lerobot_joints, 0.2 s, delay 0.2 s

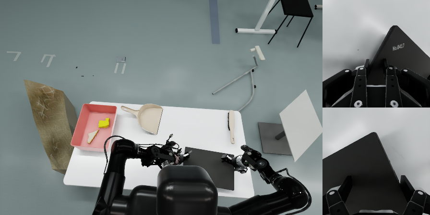R joints 68 -64 -14 89 -22 28 -32, 301 -368 46, 10 15 -98, -52 -84 -18, 84. L joints -80 -2 14 -83 -7 22 27, 314 -93 54, 22 -45 -86, 39 -77 50, 29. Camera -16 47 1278, 49 2 -87, 7 -100 2
{"right_j1.pos": 68.1, "right_j2.pos": -64.3, "right_j3.pos": -13.7, "right_j4.pos": 89.5, "right_j5.pos": -22.0, "right_j6.pos": 27.7, "right_j7.pos": -31.6, "right_grip.pos": 97, "left_j1.pos": -80.1, "left_j2.pos": -2.4, "left_j3.pos": 14.0, "left_j4.pos": -83.0, "left_j5.pos": -7.1, "left_j6.pos": 21.5, "left_j7.pos": 27.1, "left_grip.pos": 33}

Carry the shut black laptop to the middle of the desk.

{"right_j1.pos": 70.2, "right_j2.pos": -60.8, "right_j3.pos": -12.0, "right_j4.pos": 92.8, "right_j5.pos": -18.1, "right_j6.pos": 24.7, "right_j7.pos": -34.5, "right_grip.pos": 91, "left_j1.pos": -80.4, "left_j2.pos": 3.7, "left_j3.pos": 13.6, "left_j4.pos": -88.5, "left_j5.pos": -6.0, "left_j6.pos": 20.6, "left_j7.pos": 24.8, "left_grip.pos": 29}
